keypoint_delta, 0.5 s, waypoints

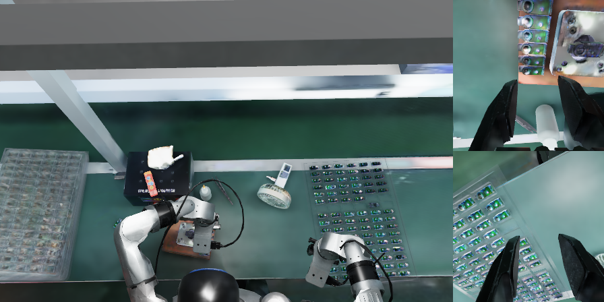R 245 1010 119, 0 100 -1, -91 1 41, 36. L -71 1050 209, -1 100 0, -99 -1 11, 37. Camera 1119, -1 92 40, 100 1 0

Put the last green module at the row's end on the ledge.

R500500500504500498496500502 L366491442498500466503499534
